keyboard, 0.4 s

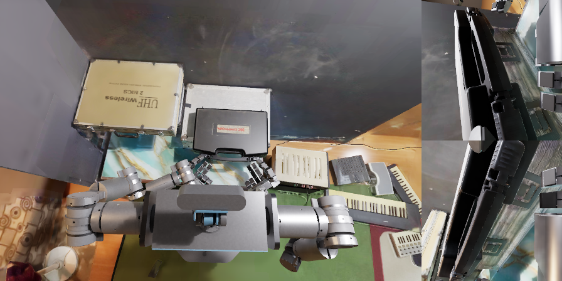R 259 1269 308, -40 -8 92, 49 -86 14, 83, tips -105 -31 155, -150 -118 152, -129 -140 153, -51 -80 43, -35 -101 42. L -22 1268 324, 56 -11 82, 54 80 -27, 82, tips -107 40 151, -143 127 148, -121 147 150, -47 84 41, -28 104 41. Camera 1482, 1 94 34, 100 -1 0

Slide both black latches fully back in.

R> a2 r1 w7 x18 thumb -1 -6 -3 index 13 12 -1 middle 13 13 0 L> d3 r2 w8 e1 x18 thumb 0 6 -3 index 11 -12 -1 middle 11 -13 -1
